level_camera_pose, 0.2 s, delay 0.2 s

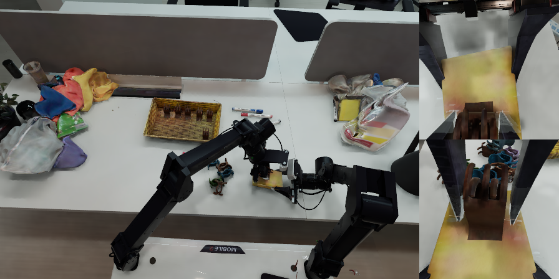R 245 844 389, -92 34 20, 22 2 98, 60. L 218 813 399, 48 85 -21, -32 -5 -95, 25. Camera 896, 1 83 56, 100 -1 0
R561711347408534520522502598060 L554703350548585479468495405025

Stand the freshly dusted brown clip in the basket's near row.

R561711347408533519522503598021 L549704348546586480469495405018
